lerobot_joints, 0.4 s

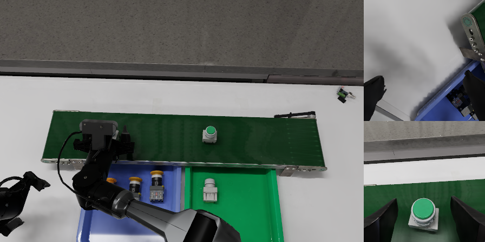R joints 66 146 -123 -67 61 99, 405 167 113, 89 -2 -46, -3 -100 -2, 66. L joints 33 76 -32 -28 46 -2, 216 334 93, 31 -19 -93, 75 -56 36, 99. Camera 17 -7 871, 48 -1 -88, 1 -100 2
{"right_j1.pos": 65.9, "right_j2.pos": 146.1, "right_j3.pos": -123.0, "right_j4.pos": -67.0, "right_j5.pos": 60.7, "right_j6.pos": 99.0, "right_grip.pos": 66, "left_j1.pos": 33.5, "left_j2.pos": 76.1, "left_j3.pos": -32.0, "left_j4.pos": -28.4, "left_j5.pos": 46.1, "left_j6.pos": -2.1, "left_grip.pos": 99}

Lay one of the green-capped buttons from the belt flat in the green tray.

{"right_j1.pos": 66.1, "right_j2.pos": 146.4, "right_j3.pos": -123.6, "right_j4.pos": -66.8, "right_j5.pos": 61.1, "right_j6.pos": 98.3, "right_grip.pos": 66, "left_j1.pos": 33.5, "left_j2.pos": 76.1, "left_j3.pos": -32.0, "left_j4.pos": -28.4, "left_j5.pos": 46.1, "left_j6.pos": -2.0, "left_grip.pos": 100}
